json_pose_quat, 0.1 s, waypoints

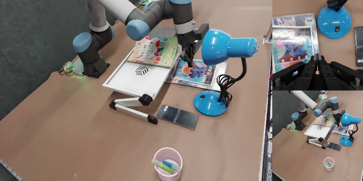R 596 54 136, 21 -9 -97, -7 -99 7, 1. Camera 746 -544 634, -45 53 -72, 86 47 -19
{"arm": {"position": [0.596, 0.054, 0.136], "rotation": [0.041, 0.993, -0.033, 0.108], "gripper": 0.001}}

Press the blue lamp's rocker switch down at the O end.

{"arm": {"position": [0.641, -0.018, 0.086], "rotation": [0.019, 0.988, -0.035, 0.150], "gripper": 0.000}}
